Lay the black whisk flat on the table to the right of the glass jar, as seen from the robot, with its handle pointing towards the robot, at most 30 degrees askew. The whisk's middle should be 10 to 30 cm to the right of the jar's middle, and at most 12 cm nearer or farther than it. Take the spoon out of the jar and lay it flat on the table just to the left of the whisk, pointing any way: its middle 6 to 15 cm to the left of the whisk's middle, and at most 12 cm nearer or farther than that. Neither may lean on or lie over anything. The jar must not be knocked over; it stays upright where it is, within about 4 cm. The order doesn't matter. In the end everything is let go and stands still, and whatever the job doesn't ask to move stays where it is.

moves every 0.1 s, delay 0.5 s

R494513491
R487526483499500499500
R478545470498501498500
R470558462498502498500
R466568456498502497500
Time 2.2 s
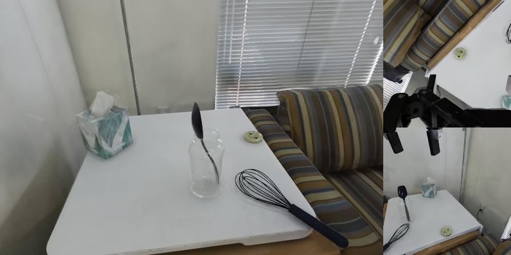C531 R595502387485597518433504426088e645420264

R465573454497502496500
R466574454497502496500
R467575455497502495500
R468575457497502495500
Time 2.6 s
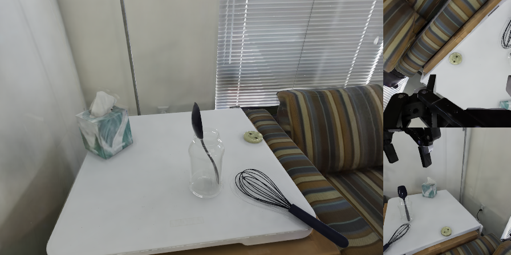C531 R591510382487598515433502426088e644420264

R468576458496502495500
R468577460496502496500
R468578462496502496500
R468581463496503497500
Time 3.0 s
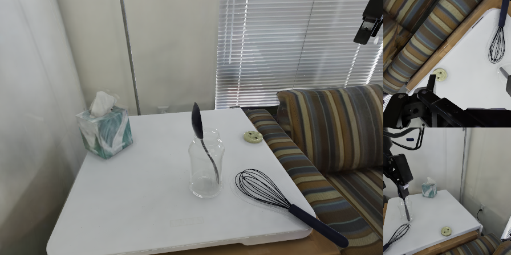C531 R579534366491599509432501427088e639420267

R468583464496503498500
R470582468497503498500
R473580472498503499500
R477572480
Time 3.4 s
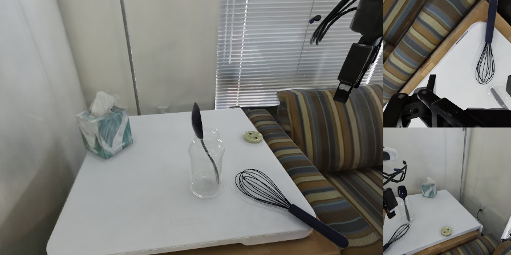C531 R571554354497600505431501427088e630421274

R480565487
R484553495
R486545499
R489529502
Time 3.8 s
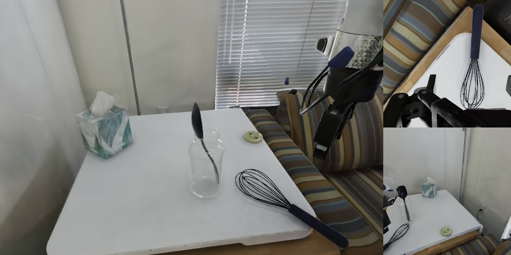C531 R563577343500600501431501428088e615426286

R490516504
R491506504
R491500504
R492499503
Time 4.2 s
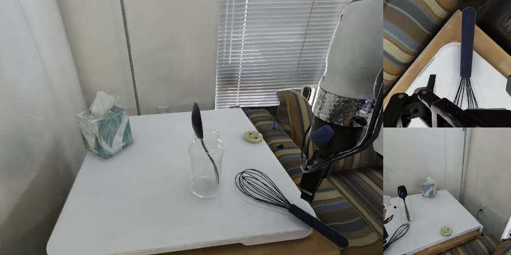C531 R559597337501600499430500428088e601435296

R494499502
R495499500
R497500499
hold
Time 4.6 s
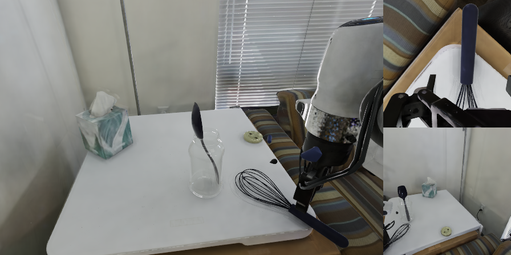C531 R558602337501600499430500428088e596439300

hold
hold
hold
hold
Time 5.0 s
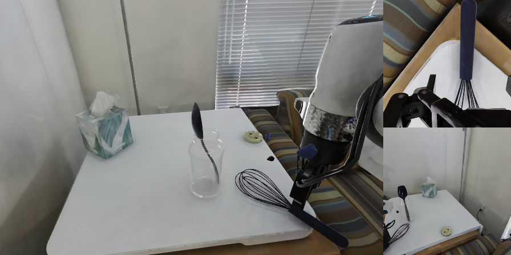C531 R557601338500600500429500429088e596439299

hold
R501513501500499500465
R502526501500499500465
R502534501499499500468
R501538501499499500477
R499533502499499500486
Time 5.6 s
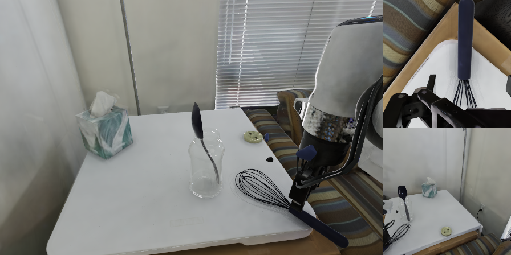C531 R556601337500600500429500430088e595439300

R497527503499499500495
R496517503
R496508503
R496503502499499501460
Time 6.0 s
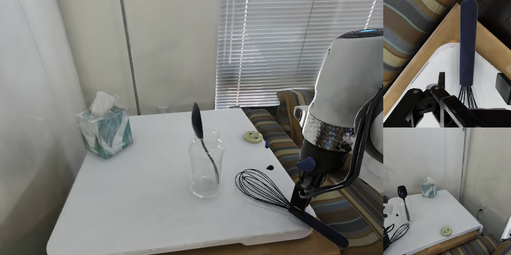C531 R558608337500600500429501430058e592443302

R497500501500499501460
R498499501499499501460
R499499500499499501460
R499499500499499501469
